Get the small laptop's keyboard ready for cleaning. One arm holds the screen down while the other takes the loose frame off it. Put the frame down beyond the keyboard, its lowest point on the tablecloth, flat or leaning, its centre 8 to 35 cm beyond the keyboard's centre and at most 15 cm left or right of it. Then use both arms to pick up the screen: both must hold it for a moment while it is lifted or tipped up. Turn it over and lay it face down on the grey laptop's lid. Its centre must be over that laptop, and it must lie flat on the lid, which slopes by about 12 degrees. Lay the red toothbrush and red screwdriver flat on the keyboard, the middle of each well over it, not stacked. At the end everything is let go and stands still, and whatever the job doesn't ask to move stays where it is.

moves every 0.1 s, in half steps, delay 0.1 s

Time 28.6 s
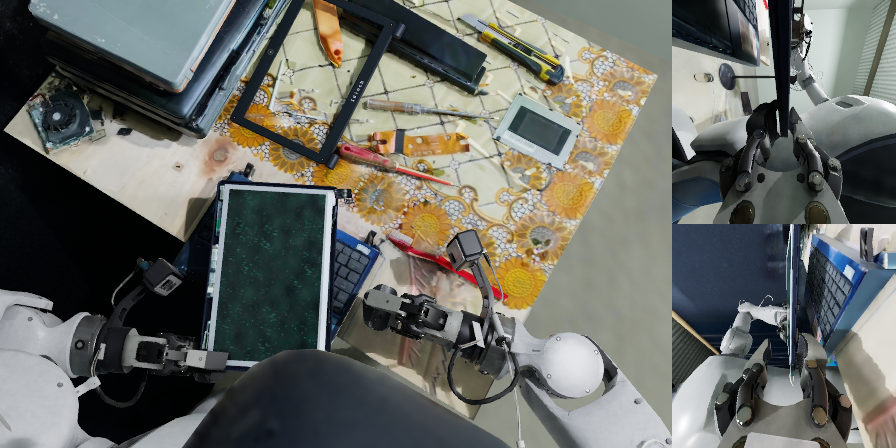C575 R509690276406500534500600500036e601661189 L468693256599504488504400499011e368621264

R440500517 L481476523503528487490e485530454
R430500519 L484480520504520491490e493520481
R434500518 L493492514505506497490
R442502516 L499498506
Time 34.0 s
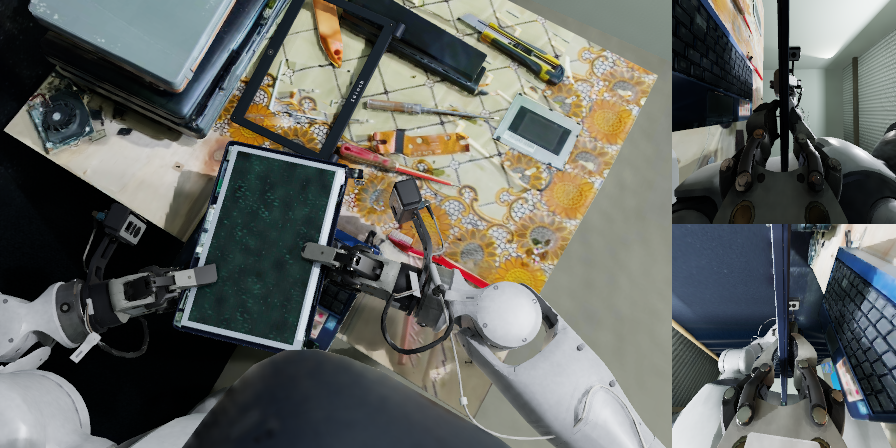C575 R490681289406500534500600500011e594664205 L466681282596500528499400500011e364632218

R499498502
hold
hold
R500500500500500500523
R500500500500500500523
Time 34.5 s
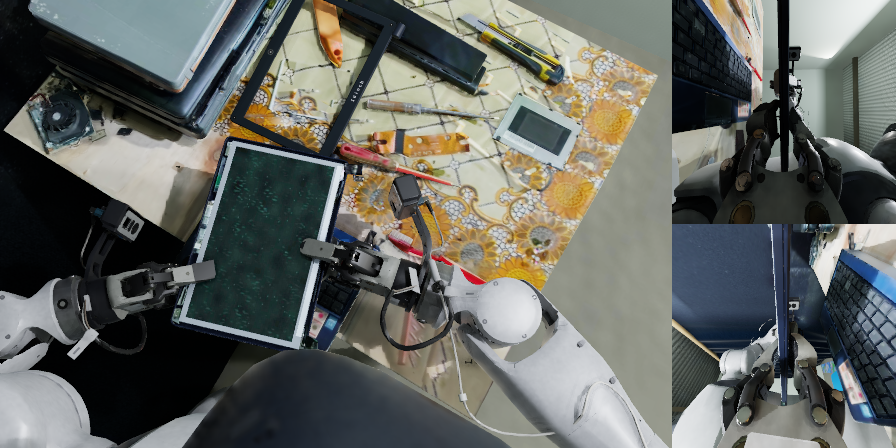C575 R490680290406499534500600501013e594663205 L466680283596500528500400500011e364632218

R500502500500500500518
hold
hold
hold
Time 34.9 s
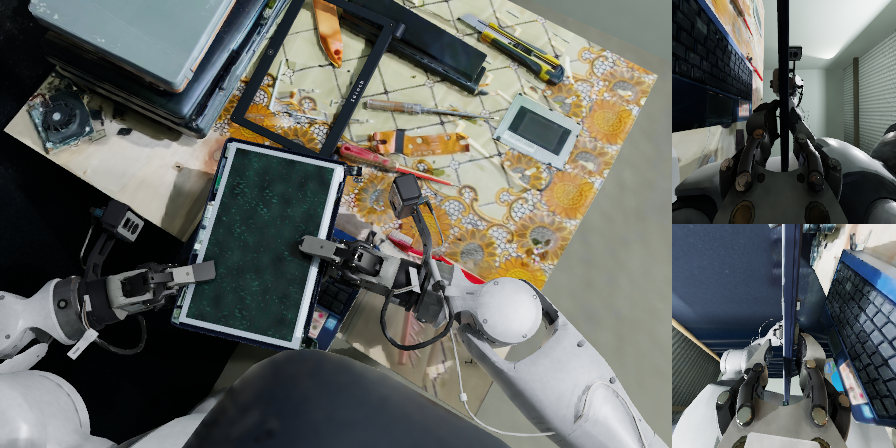C575 R490679290406499534499600501033e594663205 L466680283596500528500400500011e364632218

hold
R510502498
R519500493 L500498502
R542502488501500498500 L496488519515498503490
R561502481503498495500 L494478536528498506490
R577504488510494483500 L489458566547494509490
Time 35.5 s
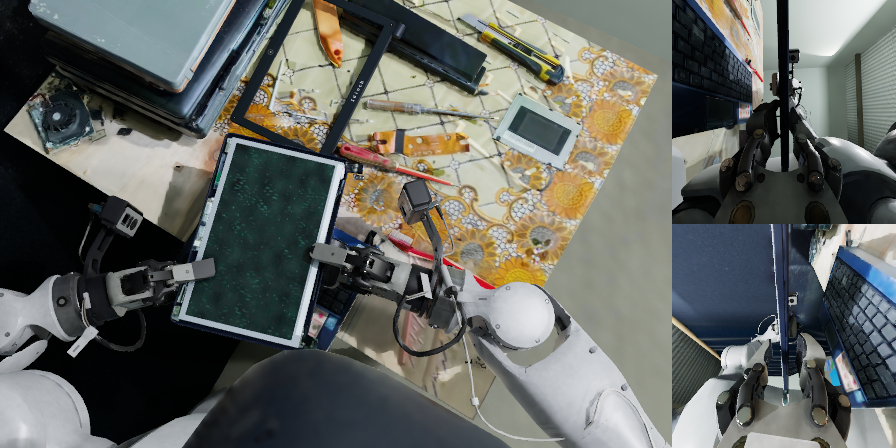C575 R495680287405500532500600501033e596662203 L466679285596500527501400494011e365633218

R583506492520490473500 L485446584564492511490
R585508502530486462500 L485434590572488509490
R584510506534480453500e513464503 L486430588574486509490
R582510509535478450500e510464508 L487426583576482506490
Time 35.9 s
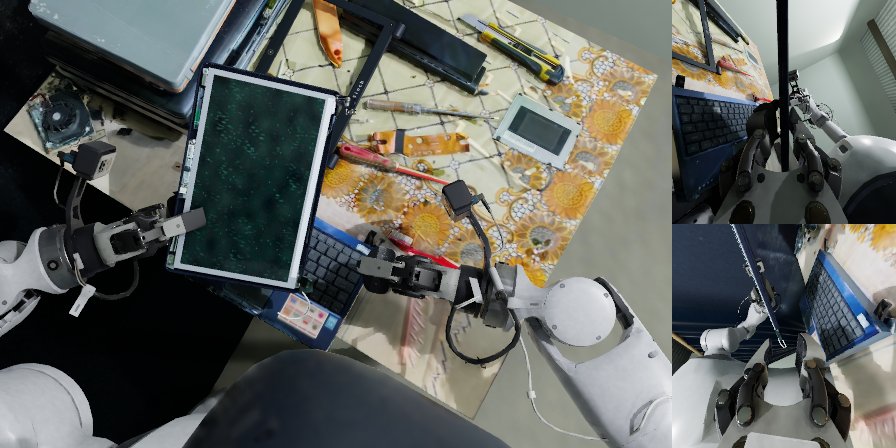C575 R510683285404517523522596518033e600655199 L463669300595494531511414451011e366642218

R581506511536480452500 L488426579576478506490
R577510510538478452500 L489426573574476507490
R574512509538478452500 L488424571574474507490
R569522504535478450500 L487426567571470512490
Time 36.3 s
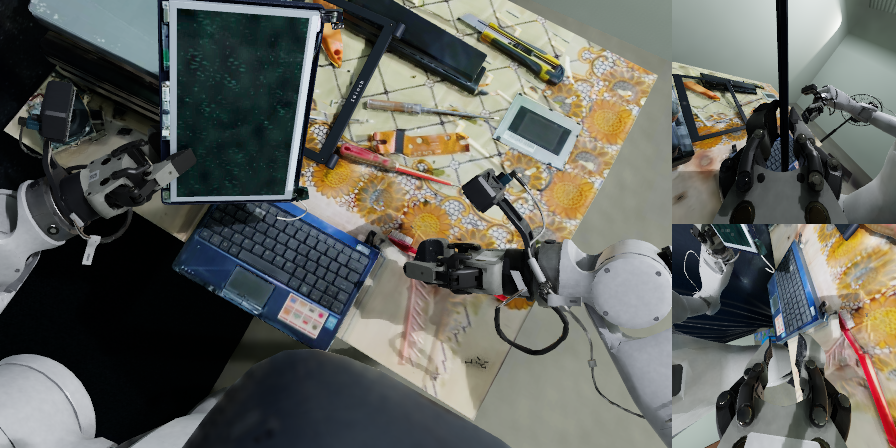C575 R526686286412546515547574549033e602647201 L462655316591483538526453416011e372660219

R564526501535476450500 L484428563569468512490
R559528498535476450500 L483430558566466517490
R557530497534476453500e508494482 L482436554563464522490e534546529
R554532495532478455500e509502477 L479442548560464529490e519526528
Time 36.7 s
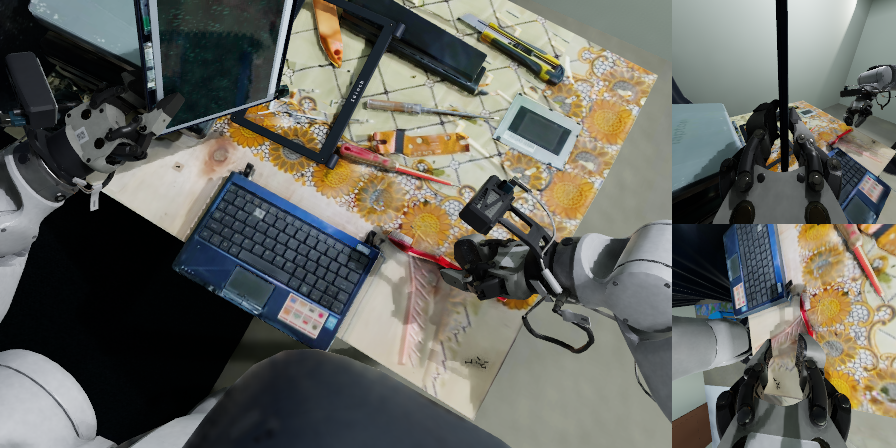C575 R540693286432572517557537573033e604642200 L459643328585475547549502413011e382675224

R550532496533478457500 L478452544557464533490
R538532495525482467500 L475458543555464538490
R526532496517488477500 L473464540549464542490
R514526497509494487500 L468476537546464546490e478480511
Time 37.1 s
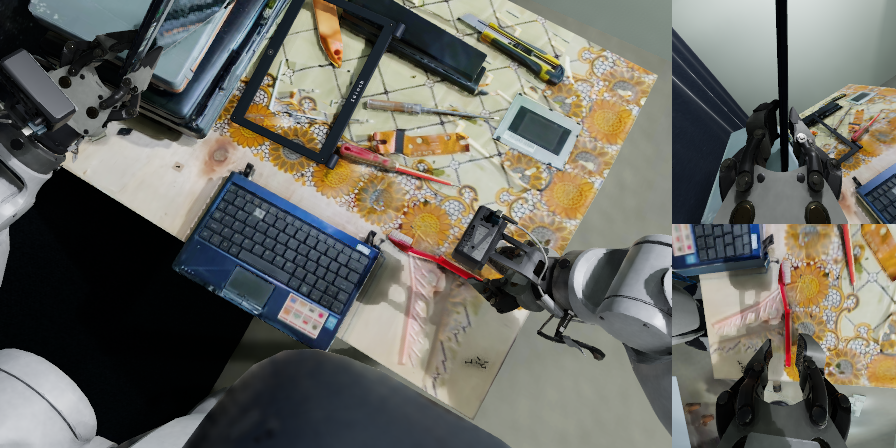C575 R550699287452584525552504586033e605642196 L454636338577478559561550439011e384679229

R503520495 L465484533543466551490e468468504
R501510496 L462506530538468557490
R501506496 L456512529536468557490
L449528527533470560490
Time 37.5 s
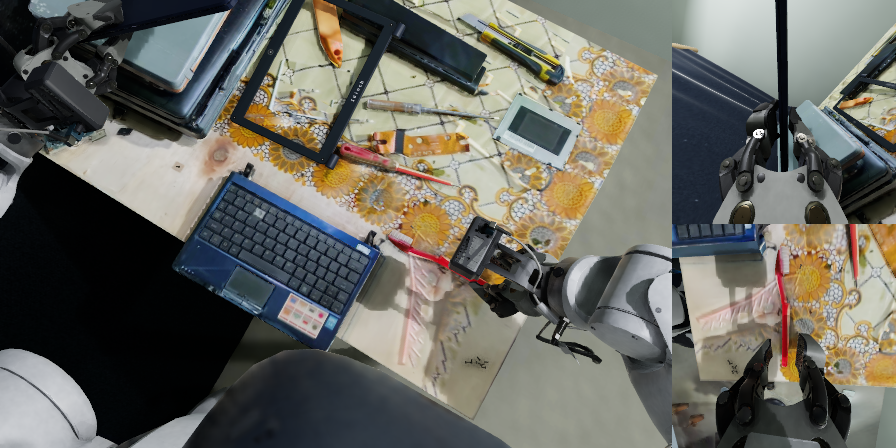C575 R551703286454585526550500586033e605644195 L446635345568487572544586474011e379674230

L444538526533470560490e464446472
L436556524528470557490e467444465
L431574523522472556490
L429578521517474543490
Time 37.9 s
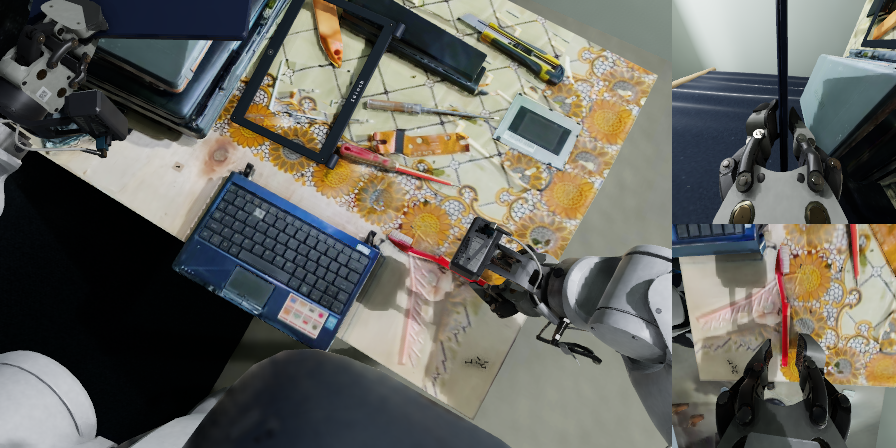C575 R551703286454585526550500586033e605644195 L434644350554496584505600502011e374665224

L434578518512476532490
L453560511507484519490e490478486
L470540505502492510490e490478492
L488520503501498506490
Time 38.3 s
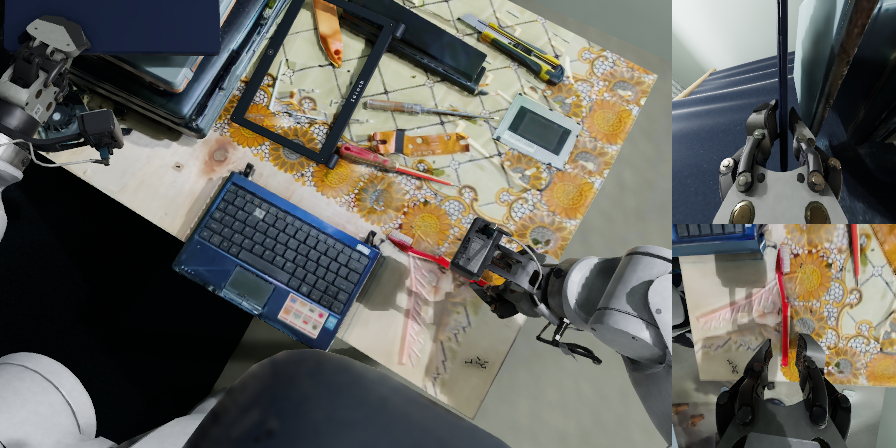C575 R551703286454585526550500586033e605644195 L423657354542499591484598509011e373662220

L496504501
hold
hold
hold
hold
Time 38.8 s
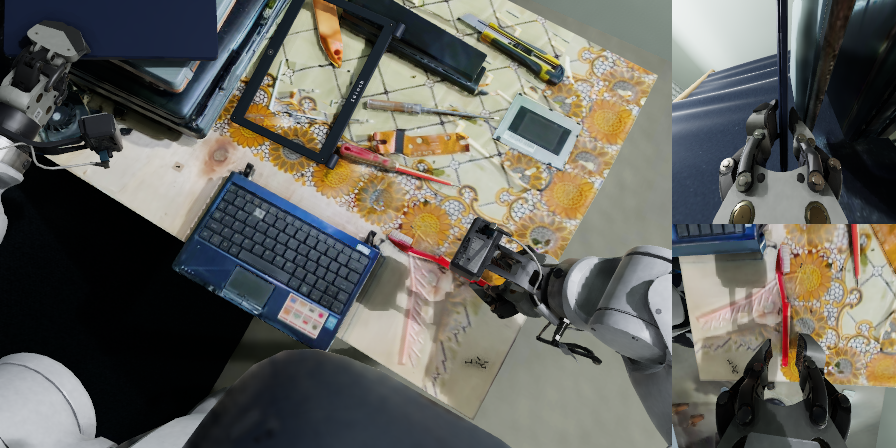C575 R551703286454585526550500586033e605644195 L422659354541500591482598508011e372661220

hold
hold
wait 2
R502510500 L500510500
R503522497 L500518500
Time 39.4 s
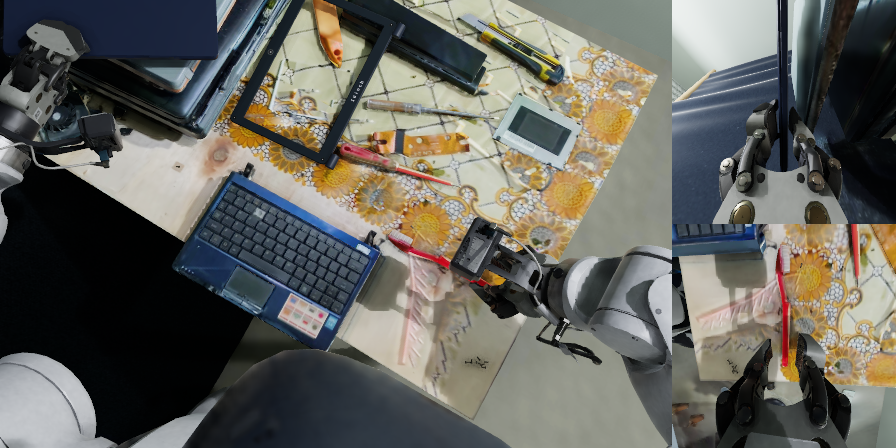C575 R551703286454585526550500586033e605644195 L422658354541499591482598509011e372661220

R505536497 L498532500
R505542497 L498536500
R503532497 L498528500
R501518498 L498516500
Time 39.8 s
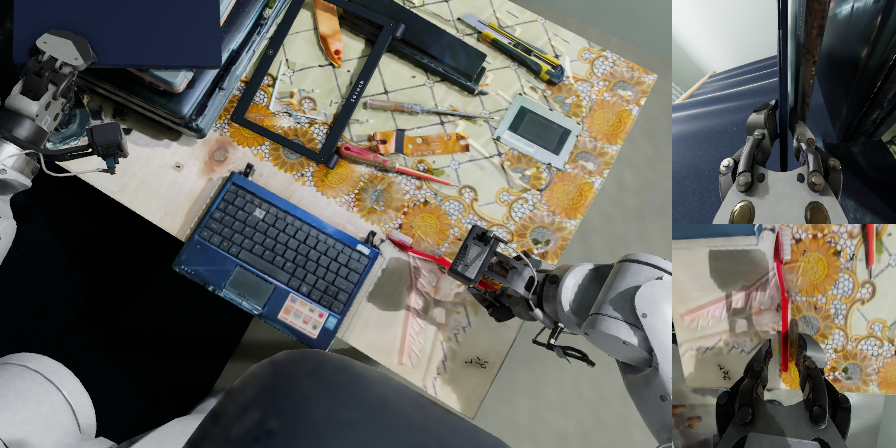C575 R552710285454585526550500587033e605646194 L422664354542499591482598509011e372661220

R502506500 L498506500e497494503
L498504500e496494501
L500504500
L500504500
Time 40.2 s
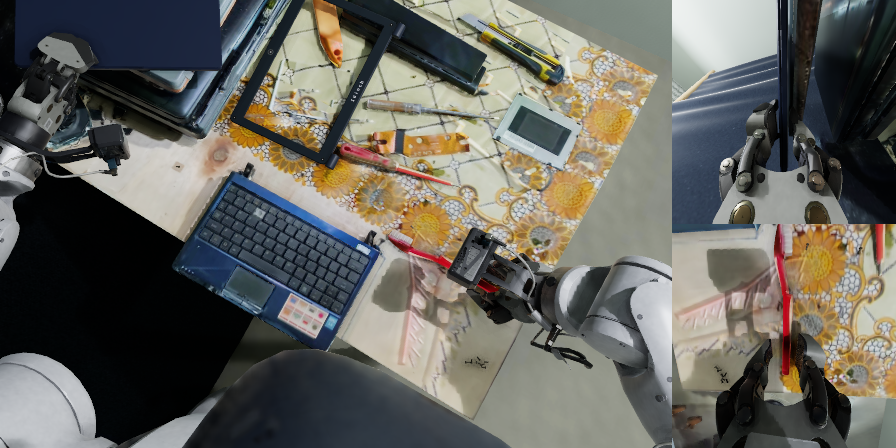C575 R552711285454585526550500587033e605647194 L422665354541499591482598510011e372661220

hold
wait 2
R500500502500498500467 L500502500498500500519
R500500502500498500467 L500502500498500500519
R499500502500500500481 L500502500500500500516
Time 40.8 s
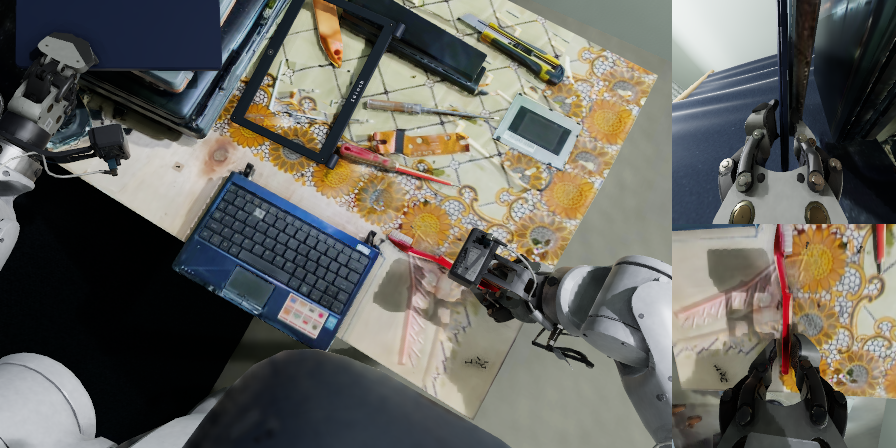C575 R552711285454585526550500587015e605647194 L422665354541499591482598509019e372660220

R498498500500500500491
R498498500500500500491
R498500500500500500491
hold
R500498500 L498500499
L497500497
R498482500 L489500478
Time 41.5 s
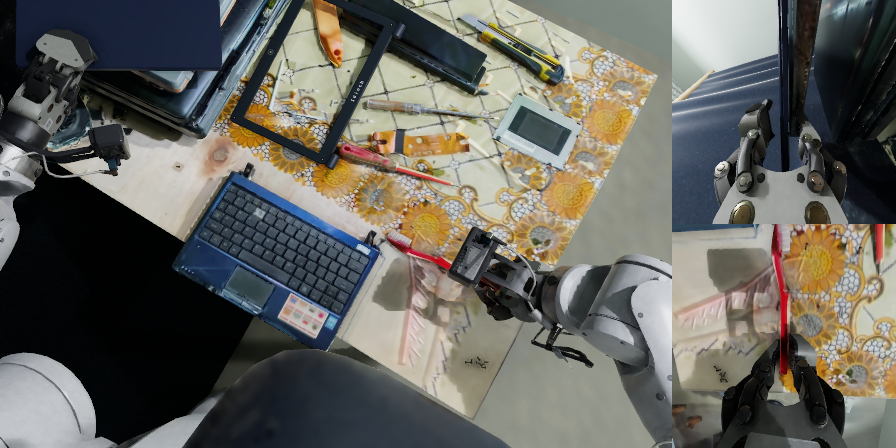C575 R552711285454585526550500587010e605647194 L422665354541499591482598509029e372660219

R496468499 L482500461
R475444506 L475502440498500499500
R457428510 L472500427
R416438520502500500491 L494502433484510494500e499438445
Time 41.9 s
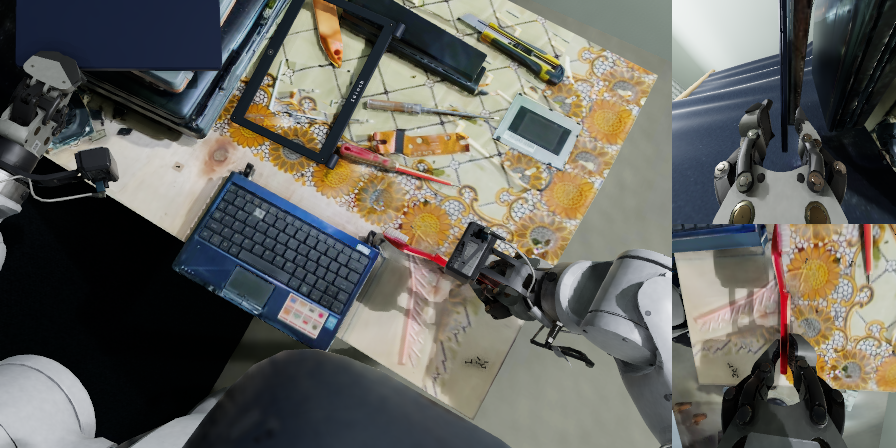C575 R549704285454585525551502586010e605644196 L418665344542499591483598509029e374657211

R391456524 L520506446472520488500e485430471
R365480520502500501491 L562508460459530485500
R359496522e453526579 L588510473450534481500
R354504519500500500491e440534584 L611506481449536484500
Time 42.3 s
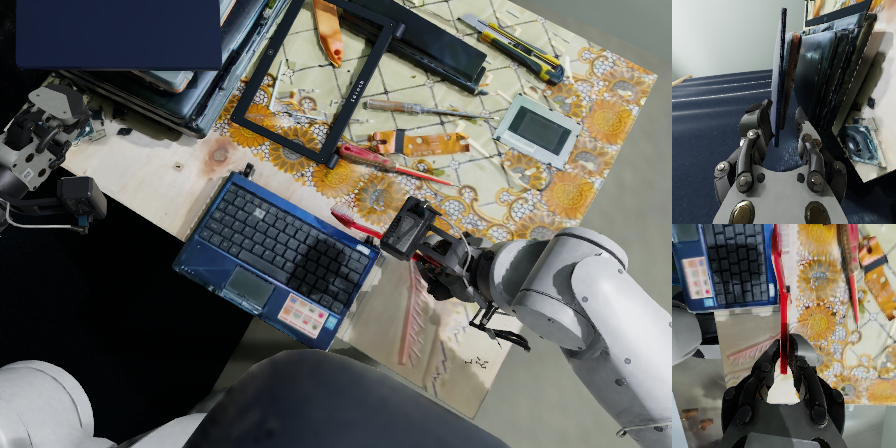C575 R527697290456585528554500584010e599643208 L425668334556516581494599485029e371646207

R353504521 L614512487445534486500e455452603
R377512517500500502491 L621516489447532492500e459450627
R402524513 L619526492446530499500
R442532506 L618526496447526502500
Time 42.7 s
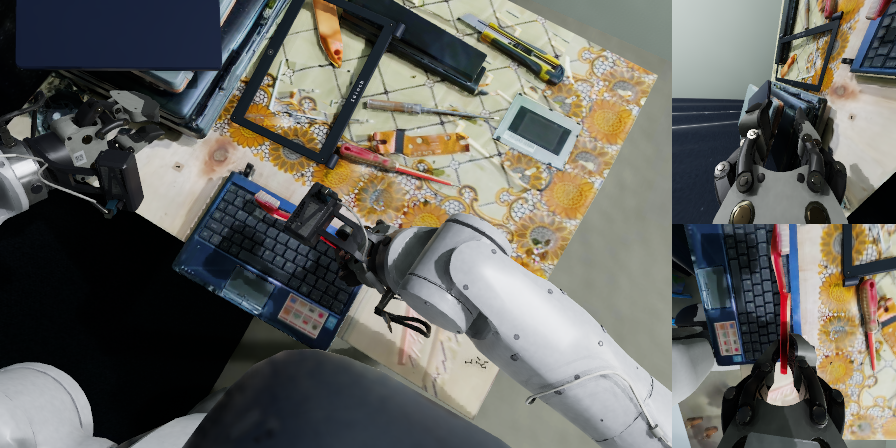C575 R502699294456585529555500583010e588648222 L449673331575539554494584447029e364638229

R470534503 L619524500450522506500
R492526502 L619526500453520511500e531448671
R498514500e495516497 L619532500455518517500e556442672
R500504502e497512497 L617538500456516523500
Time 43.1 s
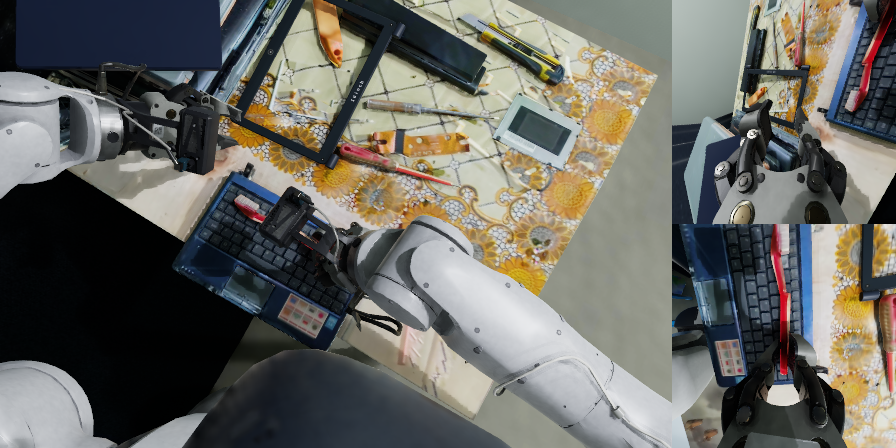C575 R496704295456585528555500584010e583651226 L473679331577559524481558420029e368630261

R500500500 L615538501459514526500
L614538503462512532500
L614540503466510537500
L608546505473506540500
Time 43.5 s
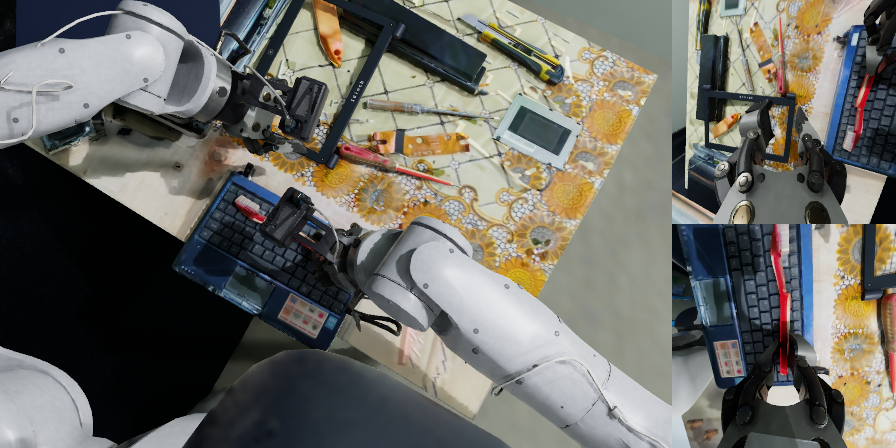C575 R496705295456585528555501584010e583652226 L496687331564577497466525409029e390621292

L600552505477504541500e666494575
L570554502485502532500e628512545
L551552500490502519500
L521540501496500509500
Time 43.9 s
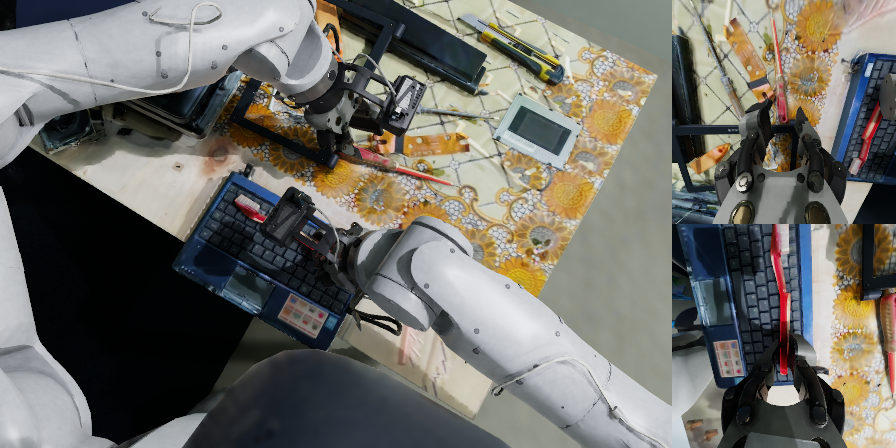C575 R496705295456585528555501584010e583652226 L513697332543589483460502408029e418619306

L508528498
L500514498
L501506498
hold
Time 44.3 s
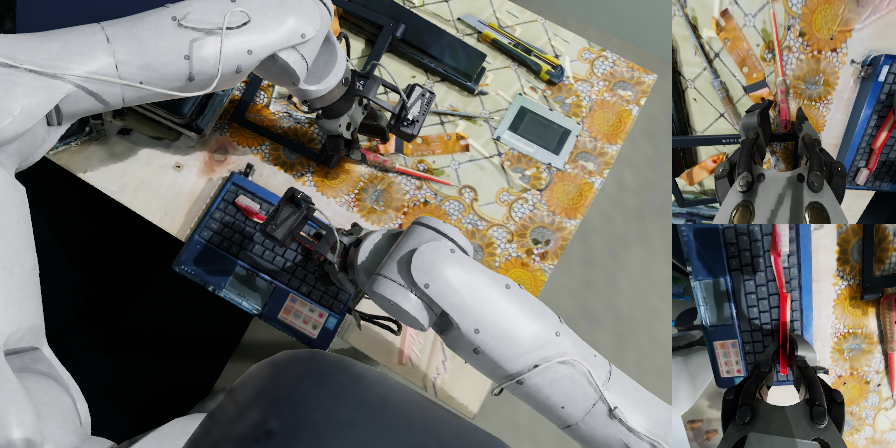C575 R496705295456585528555501584010e583652226 L515702332540590483460500408029e423621307

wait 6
R500500500500500500517 L500502500500500500505
R500500500500500500517 L500504500500500500505
R502490500500500500513 L500518502
R504478499 L500530502500498500500
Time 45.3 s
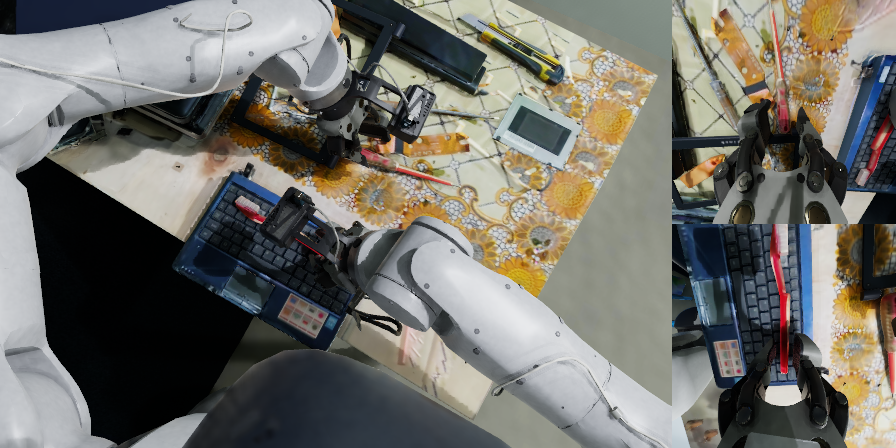C575 R496704295456585528555501584025e584652225 L515703332540590483460500408033e423622307

R520454491502502501500 L498536500
R536438485 L498534500
R572446474505510503500 L498524500
R599462466508516506500 L500514500
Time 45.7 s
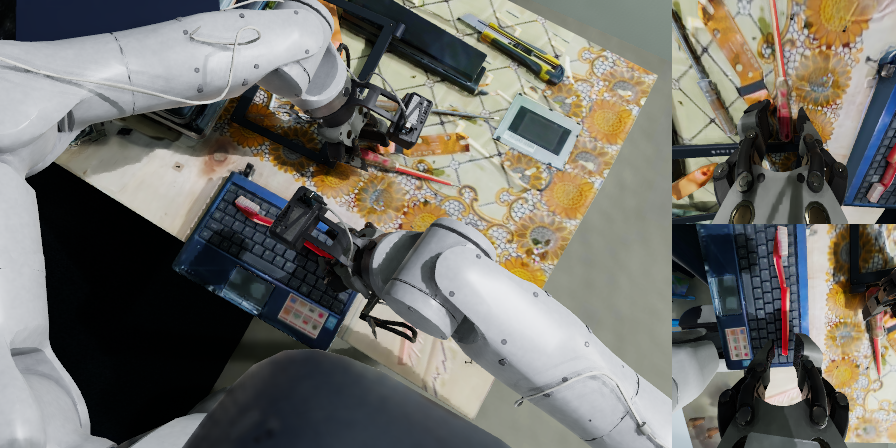C575 R501695292455584530556500583026e589649221 L515709332541590483461500408033e424624308

R617476455506518509500 L500504500
R622478452506518509500e566512373
R624480451506518507500e554510368
R622480452506518507500
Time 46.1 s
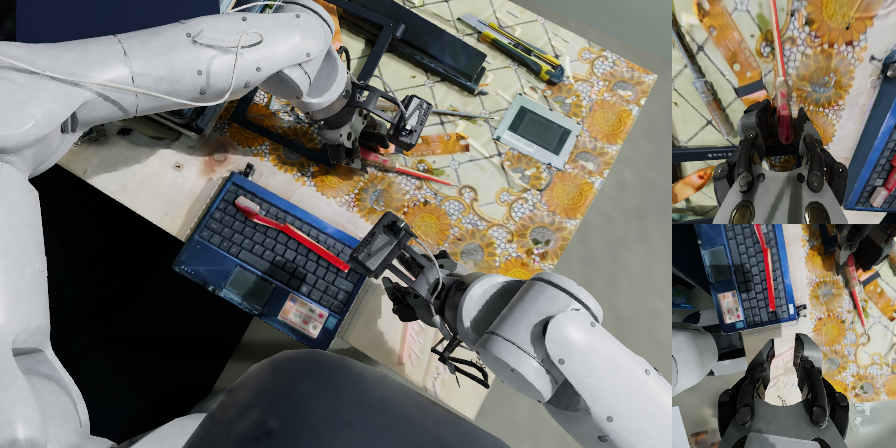C575 R523689283454580539564500577026e602649199 L515710332540590483461500408033e425625308

R620480452506518509500
R622482452506520507500
R594488465503516505500
R562492477503512503500
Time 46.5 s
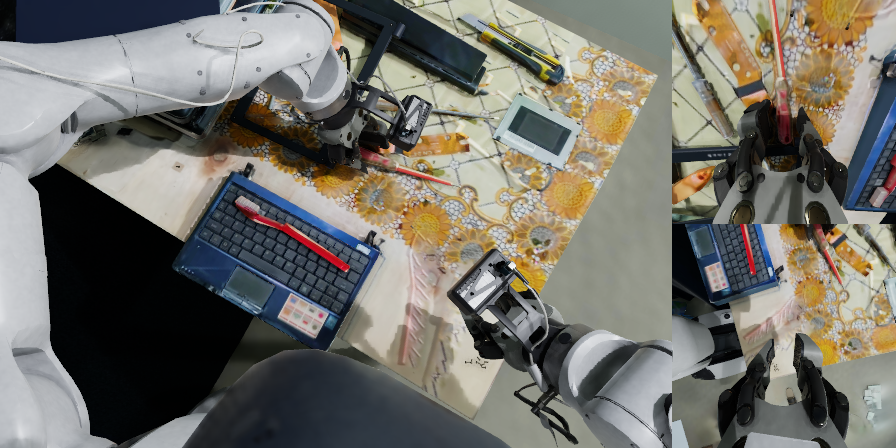C575 R546685274455575547572500569026e608646174 L515710332540590483461500408033e425625308

R528496489 Le506490501
R509500496 Le506490501
hold
hold
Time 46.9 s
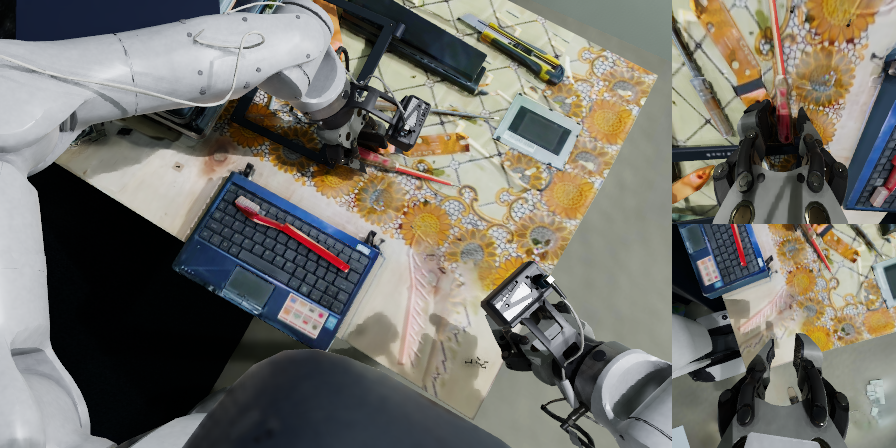C575 R551685272456575550575500566026e608644167 L515711332540590483461500408033e425624308

hold
hold
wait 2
L500500500500498500467
L500500500500498500467
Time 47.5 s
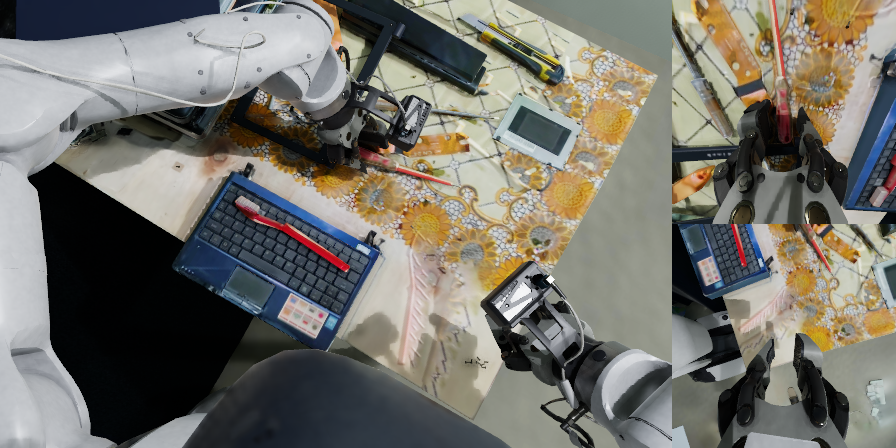C575 R551684272456574550575500566026e608644167 L515711332540590483461500408028e425624308

L498502500500500500479
L499500502500500500479
L498500500500500502479
hold
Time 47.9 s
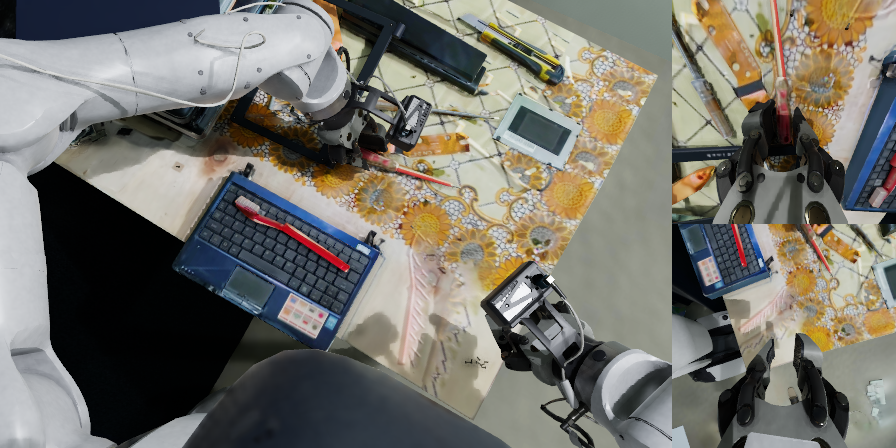C575 R551684272456574550575500566026e608644167 L515711332540590483461500408022e425624308

hold
L504488499
L504476499
L501454494
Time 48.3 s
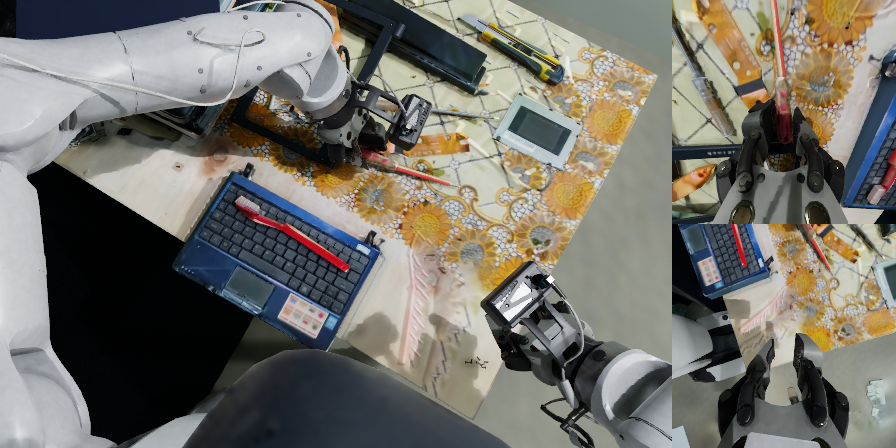C575 R551684272456574550575500566026e608644167 L515709332540590483462500408022e425623308

L493440487
L465442474500504498490
L443450458500508498490
L416470442500512500490
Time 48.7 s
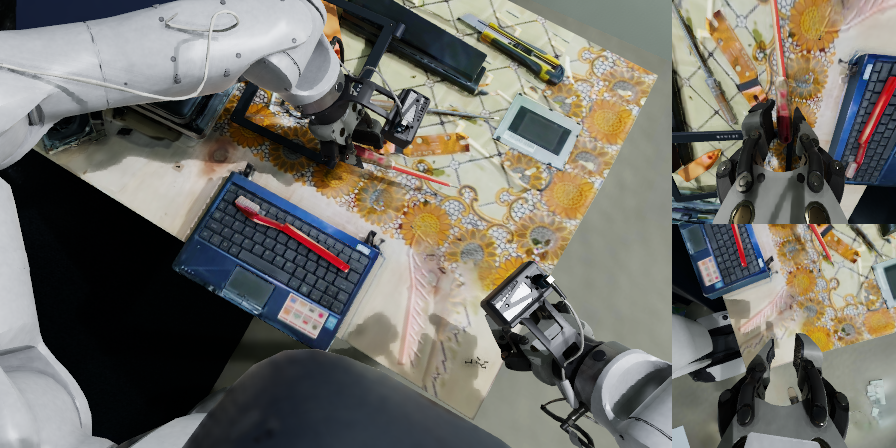C575 R551684272456574550575500566026e608644167 L511699328540590482460500409022e417618306

L404484426500514500490
L396496420500516500490e387524451
L398498418500516500490e391534442
L405504420500514498490
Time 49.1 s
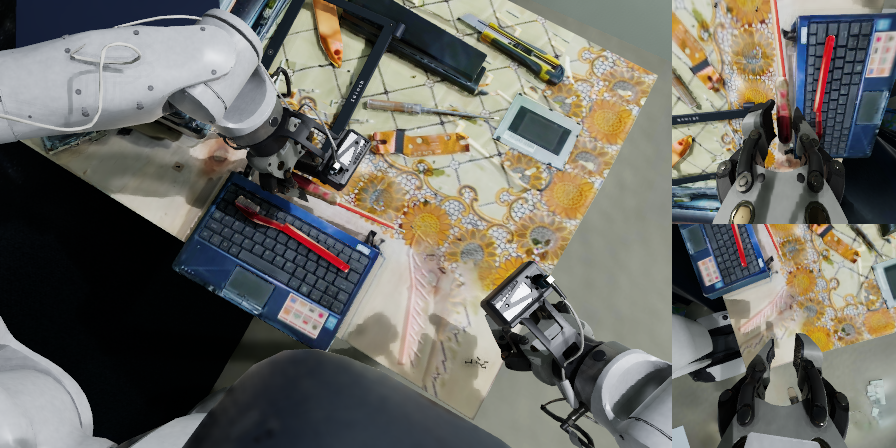C575 R551684272456574550575500566026e608644167 L491696313537590478450500414022e397619297

L407510424500514498490
L425520438498508500490
L440530449498504500490
L463532466
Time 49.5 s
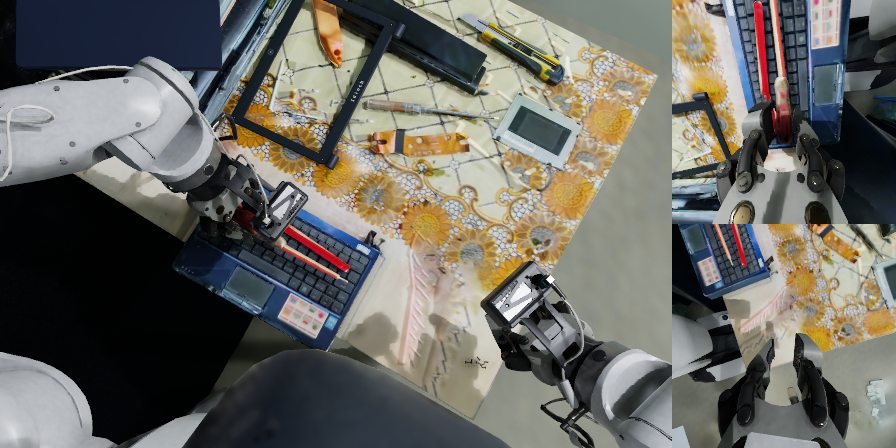C575 R551684272456574550575500566026e608644167 L475698301536590476443500418022e382624286

L479532480
L489522490
L495512495
L500504498
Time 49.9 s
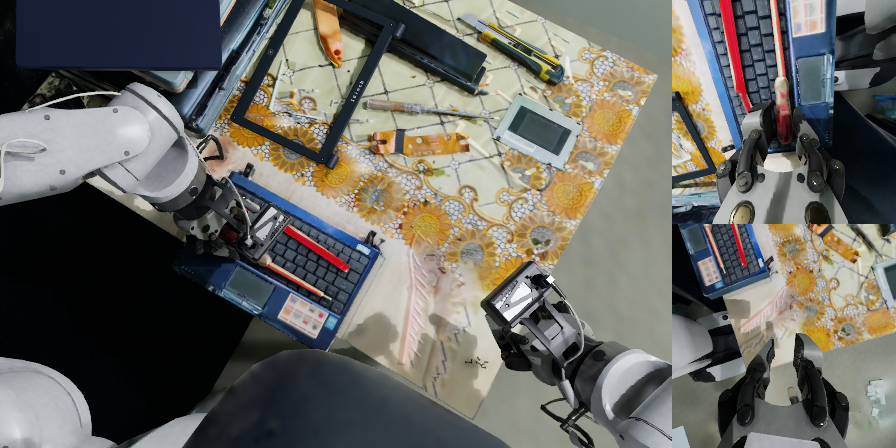C575 R551684272456574550575500566026e608644167 L470704296535590475442500418022e378625282

hold
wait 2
L498502500500500500514
L500502500500500500513
L500500498500500500511
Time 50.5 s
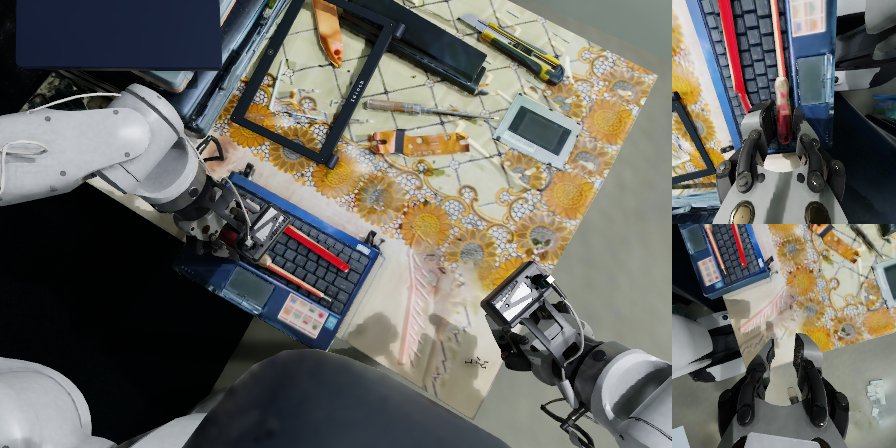C575 R551684272456574550575500566026e608644167 L470704296536590475442500418028e378625282

hold
hold
hold
hold
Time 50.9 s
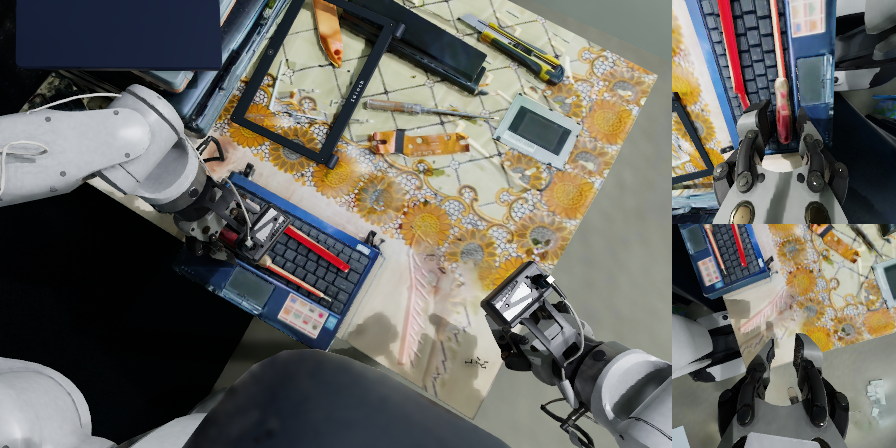C575 R551684272456574550575500566026e608644167 L470704296536590475442500418034e378625282

L500494500
L500486500
L500460500500494498500
L500438500499490496500
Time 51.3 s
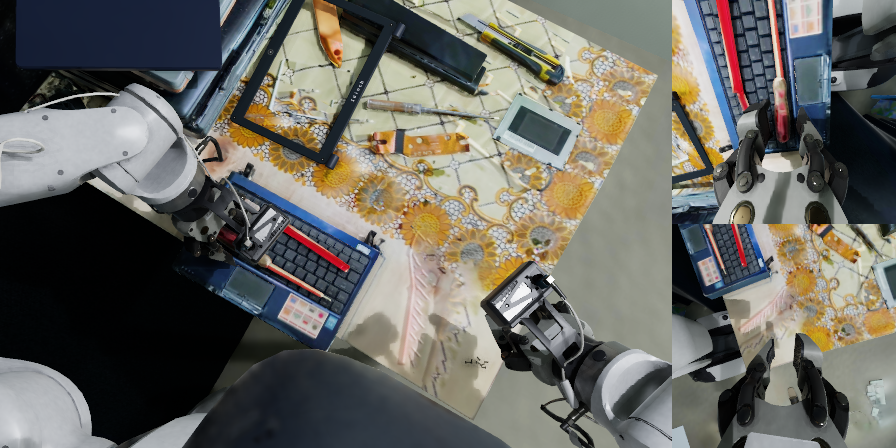C575 R551684272456574550575500566026e608644167 L469703295535590474443499418034e377625280

L500424500500482492500
L499418496498474490500
L499436496498476492500
L500456500501484494500
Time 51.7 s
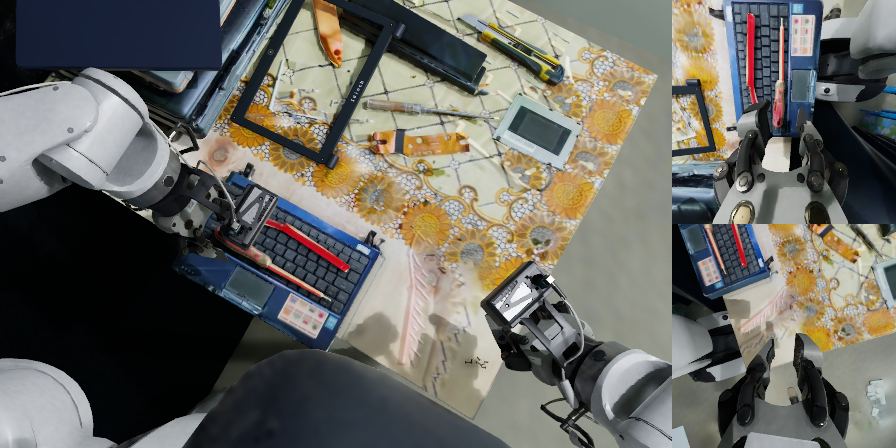C575 R551684272456574550575500566026e608644167 L469690294542588477454498411034e372626274

L500478500501492496500
L502492501
hold
L502498501
